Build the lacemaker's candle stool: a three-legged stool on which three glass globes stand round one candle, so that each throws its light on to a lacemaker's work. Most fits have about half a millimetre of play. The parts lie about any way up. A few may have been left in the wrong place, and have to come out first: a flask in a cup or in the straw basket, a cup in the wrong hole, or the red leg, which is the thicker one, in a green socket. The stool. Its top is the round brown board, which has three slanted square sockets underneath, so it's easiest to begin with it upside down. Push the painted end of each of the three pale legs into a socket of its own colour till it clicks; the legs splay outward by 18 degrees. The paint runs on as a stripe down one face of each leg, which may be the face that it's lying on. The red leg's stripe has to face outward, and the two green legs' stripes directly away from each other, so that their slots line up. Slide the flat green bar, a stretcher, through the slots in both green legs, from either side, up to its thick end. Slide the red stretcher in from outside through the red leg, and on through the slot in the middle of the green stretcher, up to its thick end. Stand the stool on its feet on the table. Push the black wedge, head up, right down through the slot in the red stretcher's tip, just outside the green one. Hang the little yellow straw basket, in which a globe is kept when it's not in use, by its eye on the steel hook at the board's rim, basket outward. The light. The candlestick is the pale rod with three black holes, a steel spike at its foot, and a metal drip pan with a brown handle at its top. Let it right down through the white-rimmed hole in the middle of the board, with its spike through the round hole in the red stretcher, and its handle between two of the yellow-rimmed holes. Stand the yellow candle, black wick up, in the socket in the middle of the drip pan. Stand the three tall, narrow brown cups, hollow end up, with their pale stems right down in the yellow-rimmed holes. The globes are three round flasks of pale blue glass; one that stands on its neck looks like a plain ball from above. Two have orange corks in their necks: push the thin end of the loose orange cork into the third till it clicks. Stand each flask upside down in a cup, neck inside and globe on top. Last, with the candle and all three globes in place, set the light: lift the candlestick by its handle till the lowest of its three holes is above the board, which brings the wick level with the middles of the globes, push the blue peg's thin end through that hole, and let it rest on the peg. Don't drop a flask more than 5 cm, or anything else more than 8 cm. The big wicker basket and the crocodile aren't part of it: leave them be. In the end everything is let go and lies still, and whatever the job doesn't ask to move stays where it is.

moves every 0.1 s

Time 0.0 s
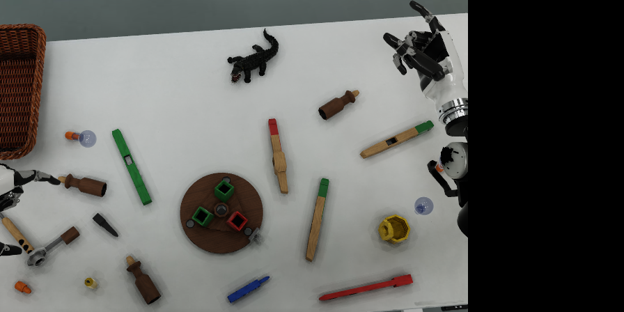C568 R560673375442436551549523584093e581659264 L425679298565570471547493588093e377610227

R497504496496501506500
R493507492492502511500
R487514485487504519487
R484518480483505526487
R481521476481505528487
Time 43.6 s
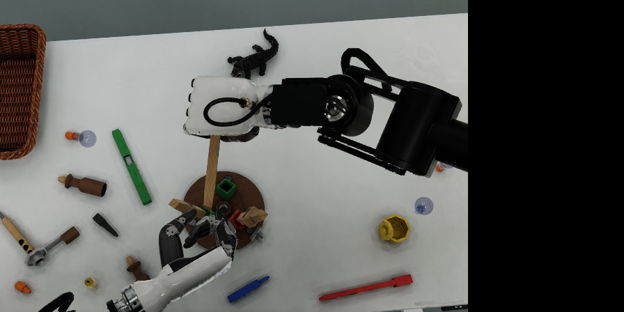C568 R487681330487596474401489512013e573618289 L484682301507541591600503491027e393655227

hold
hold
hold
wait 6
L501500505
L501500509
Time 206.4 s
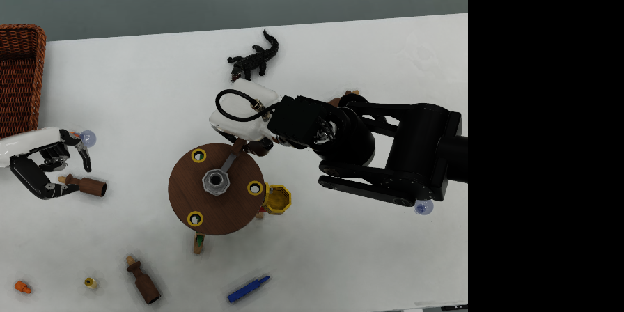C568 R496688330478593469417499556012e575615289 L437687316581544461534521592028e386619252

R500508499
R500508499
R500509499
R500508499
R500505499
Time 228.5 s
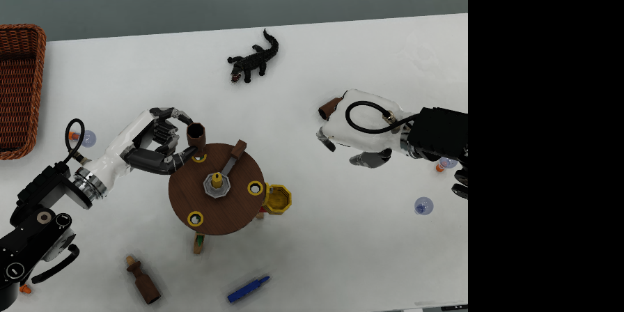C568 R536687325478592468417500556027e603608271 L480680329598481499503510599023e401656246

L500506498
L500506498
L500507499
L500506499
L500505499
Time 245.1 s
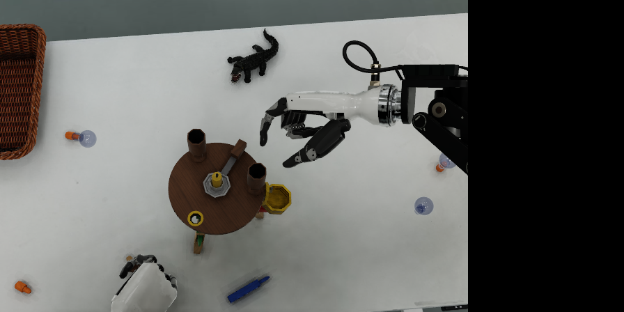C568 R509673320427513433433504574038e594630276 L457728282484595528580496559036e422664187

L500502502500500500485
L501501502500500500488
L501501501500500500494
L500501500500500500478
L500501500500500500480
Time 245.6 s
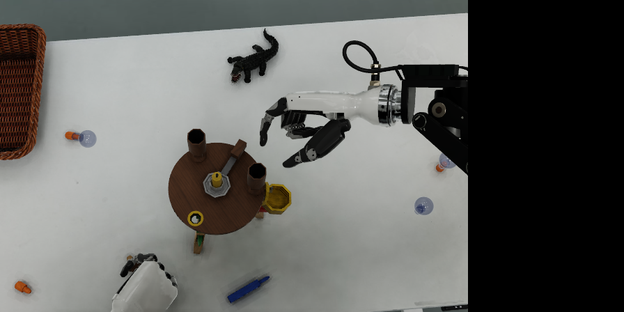C568 R509673320427513433433504574038e594630276 L457728282485595528580495559024e422665188

L500501500500500500481
L500501500499500500481
hold
hold
hold
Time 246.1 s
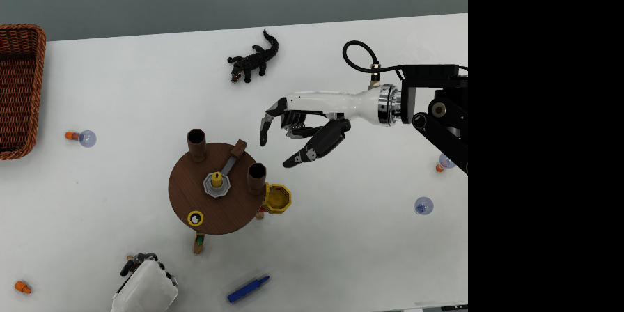C568 R509673320427513433433504574038e594630276 L457728283485595528580495559023e422665188

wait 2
L500493499
L499485500
L493476503504501505490
L487472506508502510490
L480474509512503518490
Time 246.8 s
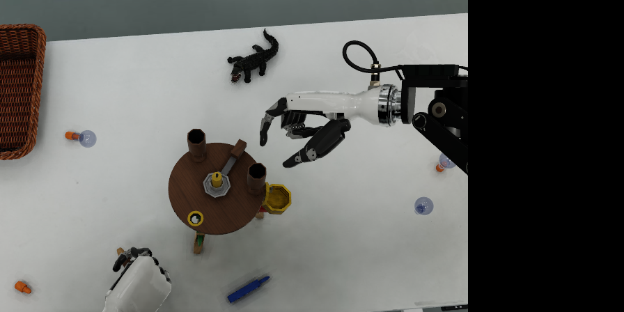C568 R509673320427513433433504574038e594630276 L453719284474590535582501558023e420663186

L473477512516503525490
L473477513518504527490
L475476513518505528490
L479474512519505527490
L482473512520505527490
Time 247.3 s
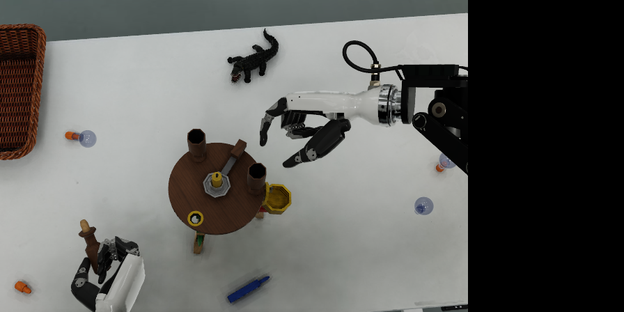C568 R509673320427513433433504574038e594630276 L440705292441549564580523556023e416660185

L486472510520506527490
L490470510520507526490e487498507
L494470508520507526490
L496469507520507527490
L501470505520508527490
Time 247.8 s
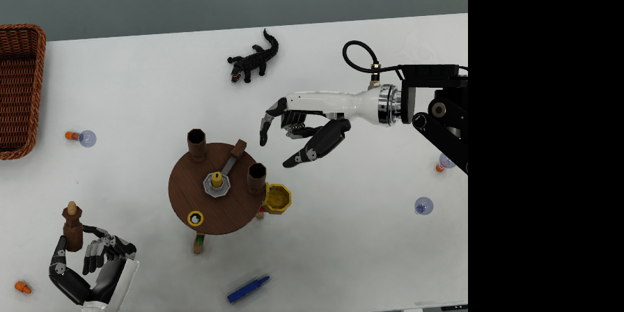C568 R509673320427513433433504574038e594630276 L436688296439490579570539559023e411660188

L505470504520508526490
L508471502520509526490
L511472500520509527490
L513475498520509527490
L515477497519509526490
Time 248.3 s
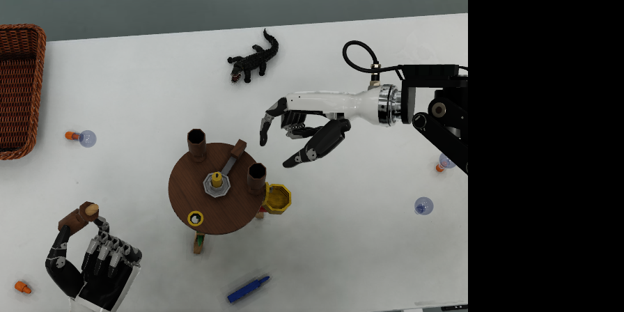C568 R509673320427513433433504574038e594630276 L442673296471437572558548566023e407660193

L517480496518509527490
L518482495518509528490
L520486494518509528490
L521488493518509528490
L521492493517509528490
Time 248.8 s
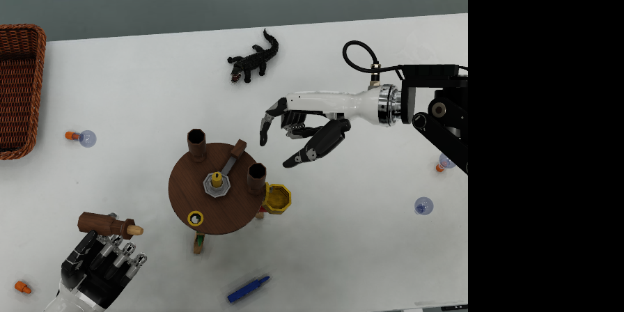C568 R509673320427513433433504574038e594630276 L453666292522414546543551574023e403659197

L522494493517509528490e488495510
L522496493517508528490e487494510
L520499493516508530490
L519502495516507530490
L519503495516506530490
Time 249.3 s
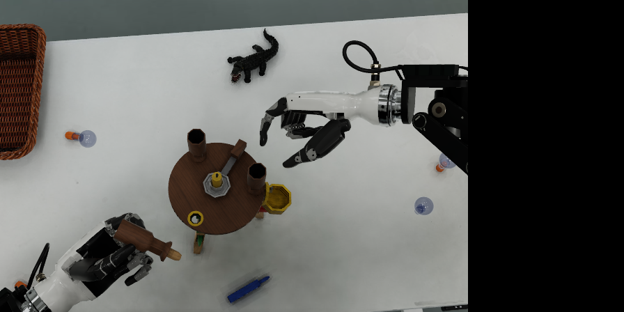C568 R509673320427513433433504574038e594630276 L464666289571431515527546584023e398657201

L517505497515505530490
L515507498515505530490
L513508500515504530490
L511508502516503531490
L509507505516501531490
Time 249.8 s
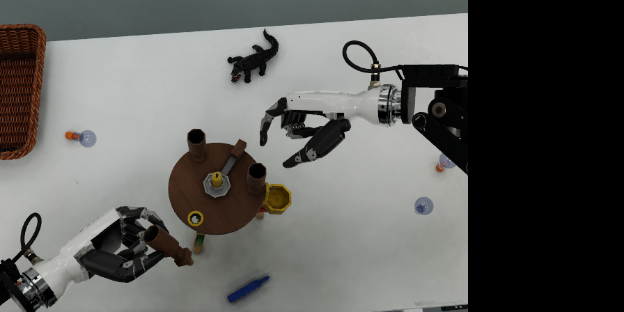C568 R509673320427513433433504574038e594630276 L471671289598480496510532594023e394654205

L508506507515500530490e489492513
L508504508515500529490e490493517
L505502510516499530490
L504500509513499522490
L504497507509500514490
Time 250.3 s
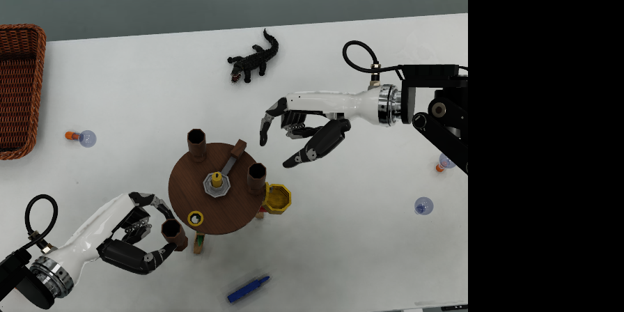C568 R509673320427513433433504574038e594630276 L473675292596529499498510599023e391653212

L502498504505499507490
L502496502
hold
hold
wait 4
L503501505
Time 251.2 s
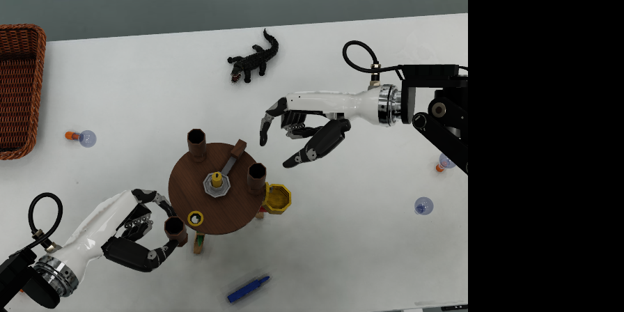C568 R509673320427513433433504574038e594630276 L474674293594533500497507600023e392654213

L505503510499500500490
L506503514
L507502513499501499490
L506501512
L505502511
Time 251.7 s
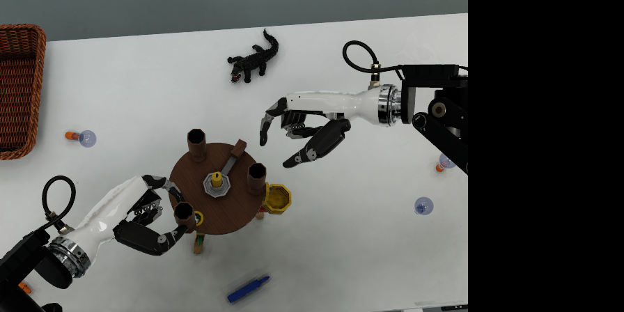C568 R509673320427513433433504574039e594630276 L477676299595532499498508600023e394657219

L505502510499500499490e500500514
L504502509e499498513
L502500510
L503501508
L502500505
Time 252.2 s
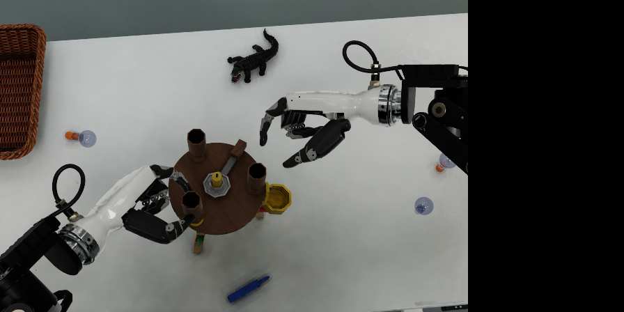C568 R509673320427513433433504574039e594630276 L479677303595531499498509600023e395658224

L500501502
L500502501
L500504500e496496503
L499506500e496495503
L497505502
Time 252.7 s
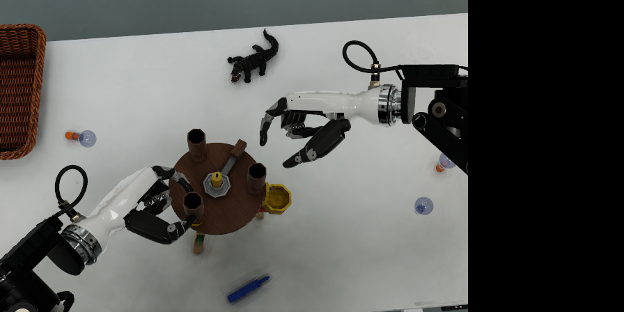C568 R509673320427513433433504574039e594630276 L480678303595531499498509600023e395657225

L498504502
L499504501
L499505501
L499505501
L499505501
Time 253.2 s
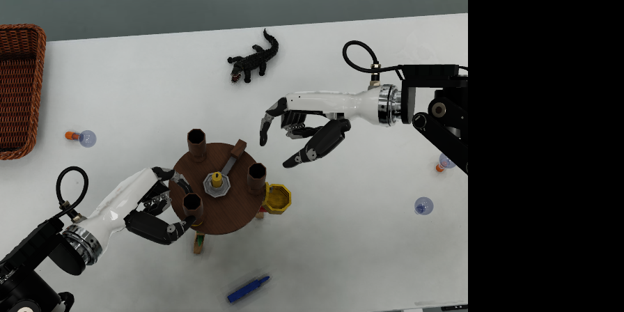C568 R509673320427513433433504574039e594630276 L479680303595531499498509600023e395657225

L500504500
L500504500e497496503
L499504500e496496503
L497504502
L498504501
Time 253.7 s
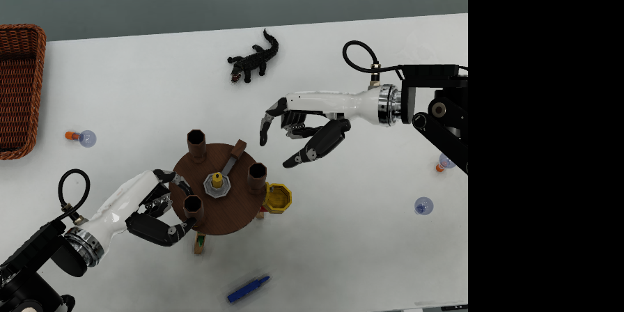C568 R509673320427513433433504574039e594630276 L479682303595531499498509600023e394656225

L499505501
L499505501
L499504501
L499502500
L499502500
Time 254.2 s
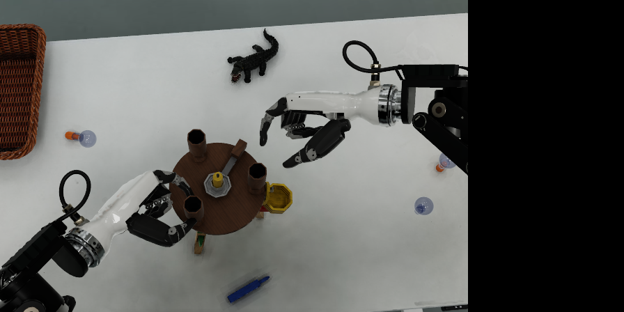C568 R509673320427513433433504574039e594630276 L479683303595531499498509600023e394656225

L499502500
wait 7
L499501500500500501514
L499501500500500501506
L499500499499500500520
L499499499499500500519
L499497499500500500509
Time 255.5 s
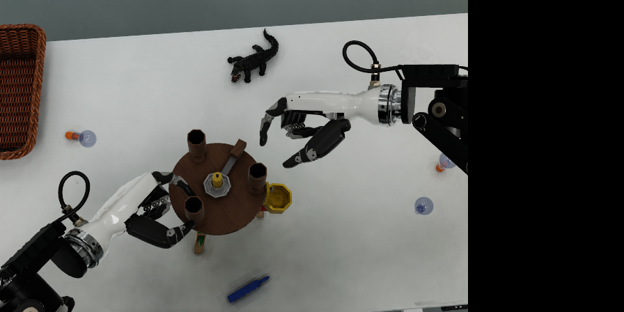C568 R509673320427513433433504574039e594630276 L479684303595532499497510599037e394656225

L499495499
L494489500
L488484500
L479489507502502504500
L472495513503503509500
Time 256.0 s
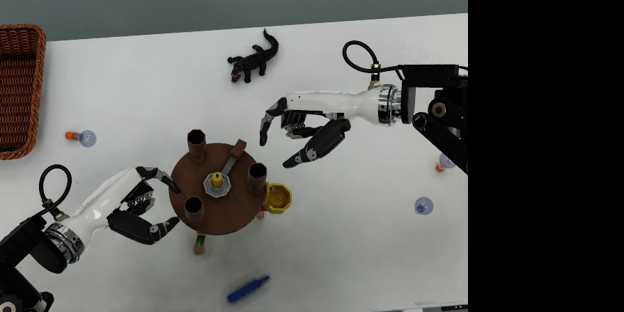C568 R509673320427513433433504574039e594630276 L472681304593536498498510600037e390652225

L466508526505504517500e487478521
L465519534506506523500e492481530
L463522543507506526506
L466523544507506526506
L469523544507507525506
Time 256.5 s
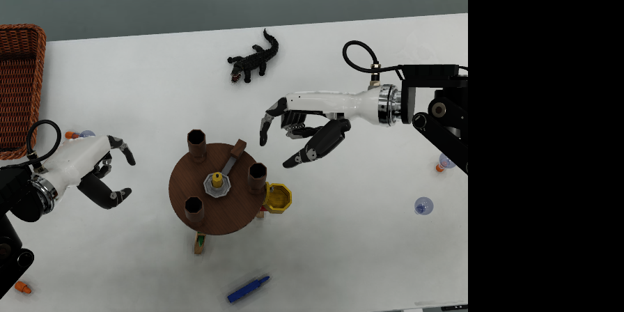C568 R509673320427513433433504574039e594630276 L452696321568573494506503600041e389645239

L470523544507507525505
L470523544507507525505
L471523544506507525500
L473523543506506524500
L475522542506506523500
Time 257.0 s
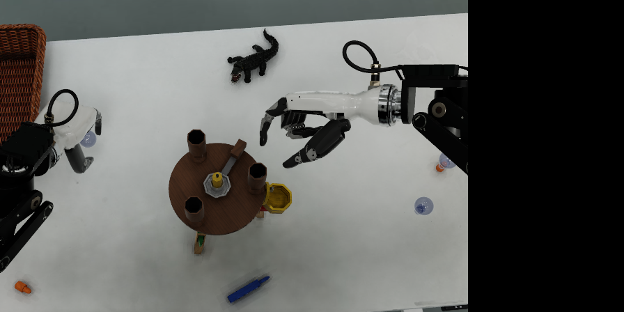C568 R509673320427513433433504574039e594630276 L432713341523597496518499598043e397644254

L484516533505505517500
L492509526504504511500
L500503514502503505500
L505498506
L506497502
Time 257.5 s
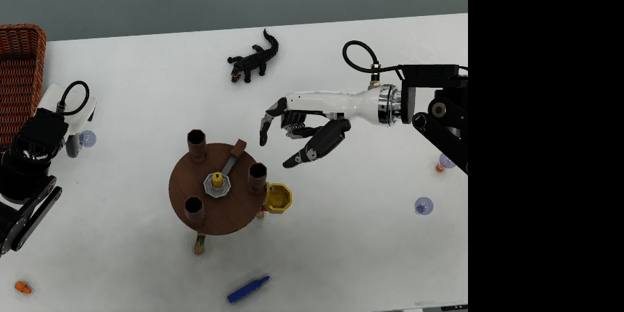C568 R509673320427513433433504574039e594630276 L427717349508600499522499598043e404644261

L504498501
L504497501
L504497502
L504497502
L504498501
L504498501
L504498501
L504497501
L504497501
L504498501
L504502502
L504506502501501498500
L505507502
L504505501
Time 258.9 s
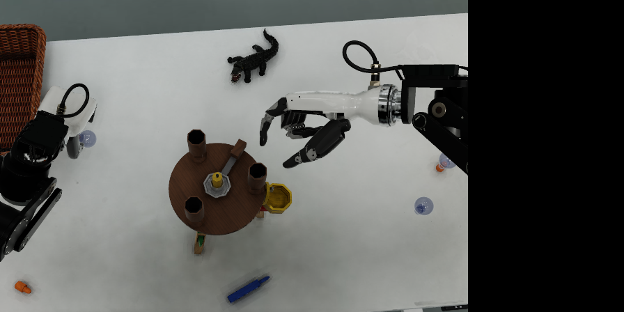C568 R509673320427513433433504574039e594630276 L427720350509600500522498598044e405645261

L504503501
L503504501
L503505502501502499500
L504504502
L503503501
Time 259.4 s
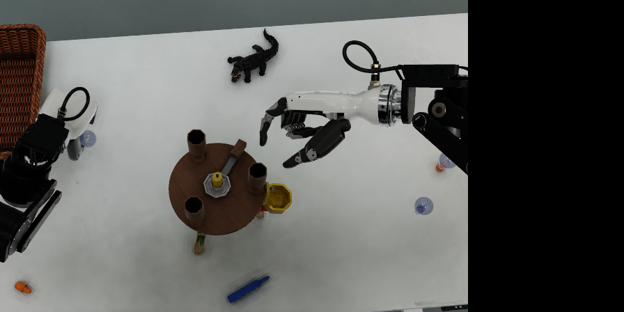C568 R509673320427513433433504574039e594630276 L427722350509600501523497597044e407646262

L504503501
L504503501
L504502501
L504501501
L504501501
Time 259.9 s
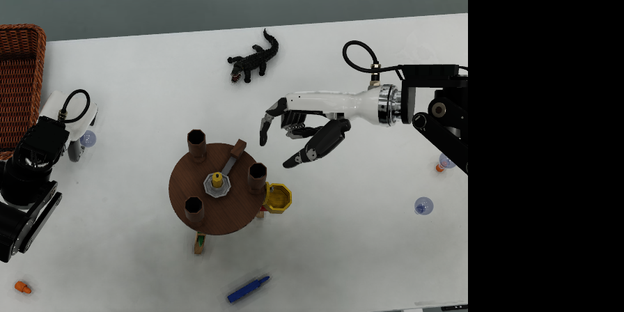C568 R509673320427513433433504574039e594630276 L426724350509600501523497597044e408647262

L504502501
L503502502
L503502502
L503502502
L504501502
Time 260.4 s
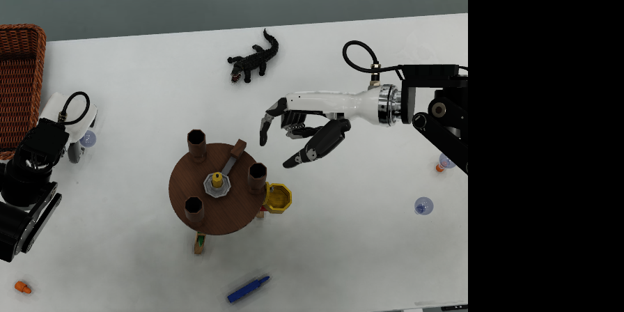C568 R509673320427513433433504574039e594630276 L426726350509600500523497597044e409648262

L504500501
L505499502500501499487
L505500502500501499487
L505499503501501499489
L505498503501501499494
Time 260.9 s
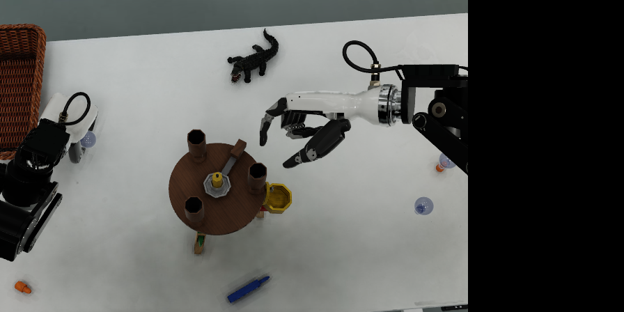C568 R509673320427513433433504574039e594630276 L426727351510600500523497597033e410648263

L504498502500501499470
L504498502500500499471
L504498502500500499472
L505498501500501499472
L505498501
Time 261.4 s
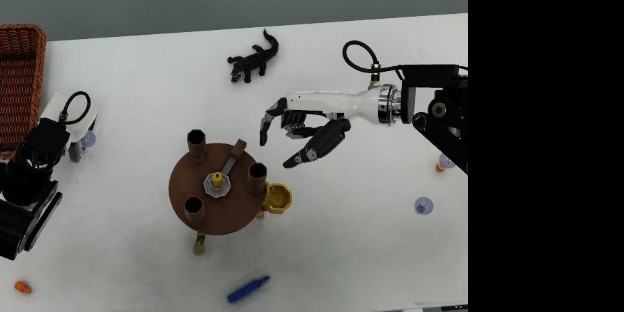C568 R509673320427513433433504574039e594630276 L426727351510600500523498597032e411648263

L505498501
L504498501
L504498501
L504498501
L504498501
L504498501
L504498501
L503498501
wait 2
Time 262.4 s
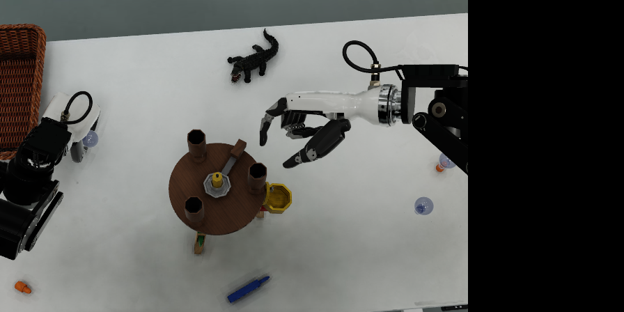C568 R509673320427513433433504574039e594630276 L427727351510599500524498597032e410648263

hold
L500491501
L500483501
L505468499502499495490
L510458495503499490490
L518452489503498483490
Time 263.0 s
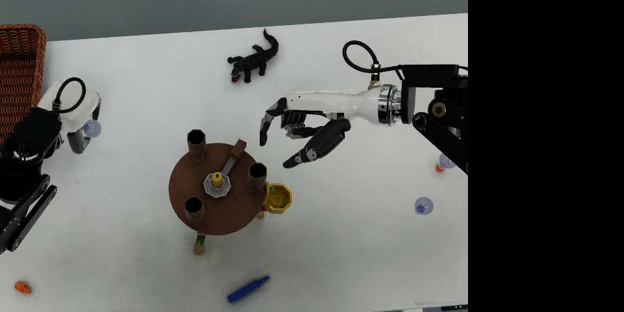C568 R509673320427513433433504574039e594630276 L432712350523597503522492597032e402644259

L524450485503497477490
L529451483502498474490
L531454481501498473490
L534455480499498472490
L536456480497498472490
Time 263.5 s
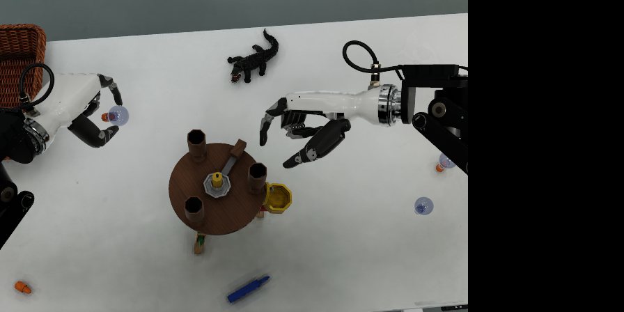C568 R509673320427513433433504574039e594630276 L450684342568573507510482598032e393643249

L538458480495498472490
L541459479493498471490
L544461479490498471490
L547462479488499471490
L543471481488500475490
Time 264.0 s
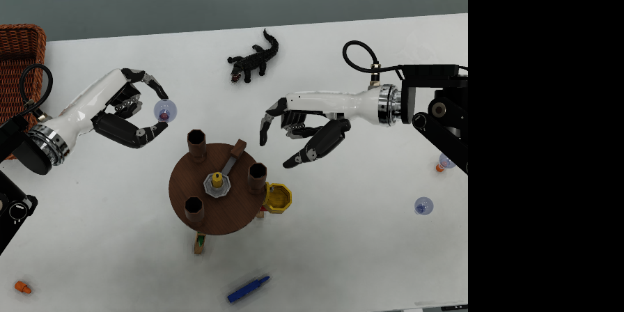C568 R509673320427513433433504574039e594630276 L472663332596529502499497600032e394649245

L538480483489500479490e511511502
L524493490493500487490e507506502
L512503495497501494490
L504504499498500497490
L501503500
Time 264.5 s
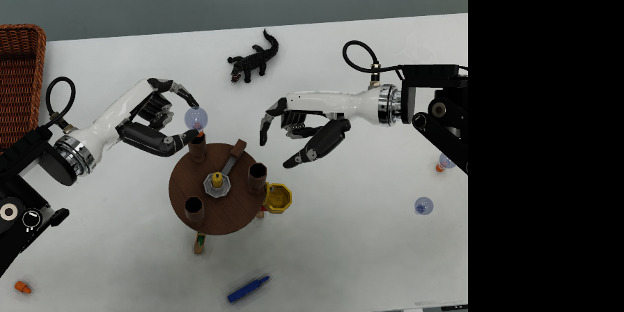C568 R509673320427513433433504574039e594630276 L481660328599513499500506600032e397652245

hold
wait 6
L499502501500499501490
L498504501499499502490
L498507501
L498509501500499502490
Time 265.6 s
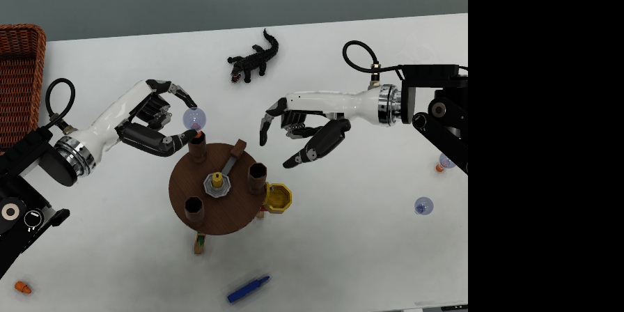C568 R509673320427513433433504574039e594630276 L480663329599514501498508600032e398652245

L498510500
L500509499
L500509500
L500508500
L500507500
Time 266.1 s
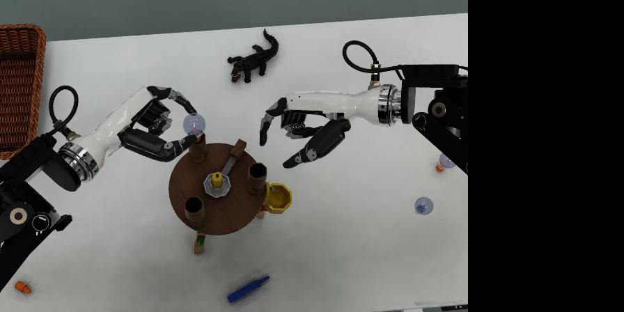C568 R509673320427513433433504574039e594630276 L480667329599515501497508600032e398653244

L500507500
L500505500
L500504500
L500504500
L499505500
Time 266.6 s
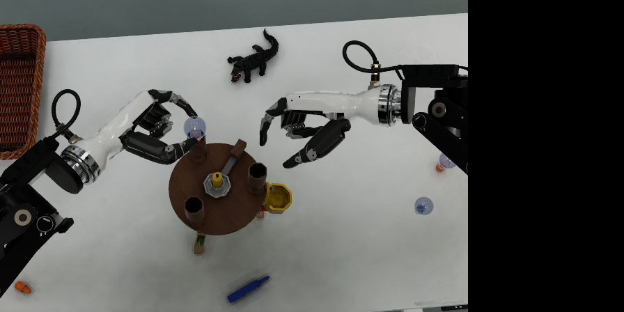C568 R509673320427513433433504574039e594630276 L480669329599515501497508600032e399654244

L499505500
L500505500
L500504500
L500504500
L500505499
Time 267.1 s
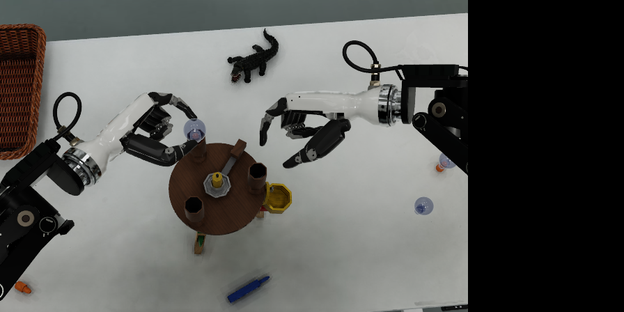C568 R509673320427513433433504574039e594630276 L480671329599515501497508600032e399655243

L500504499
L500503500
L500504500
L500504500
L500505500
